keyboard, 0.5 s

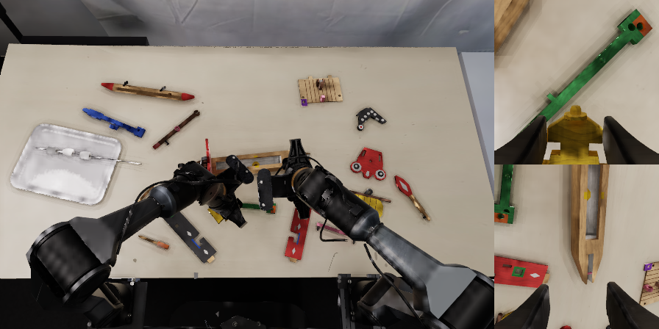R 115 761 254, -5 90 43, -14 -43 89, 41. L -27 860 215, 24 97 7, 63 -10 -77, 38. Camera 933, 2 94 34, 100 -2 0

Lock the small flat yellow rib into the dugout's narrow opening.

R> a35 r21 s26 i12 q13 l7 x19 L> a29 r28 w18 i3 q8 l3 x38
